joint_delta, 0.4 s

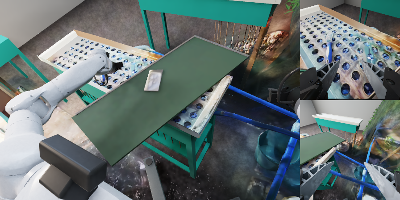R joints -62 -27 71 -104 73 53 -8, 553 -299 220, 78 21 -60, 27 -96 2, 82. L joints 35 -28 -29 -80 -115 27 59, 553 480 89, 50 41 -76, 59 -81 -5, 57. Camera 66 -187 744, 45 44 -78, 47 -85 -21

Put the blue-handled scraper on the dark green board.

L515529499599536469421499
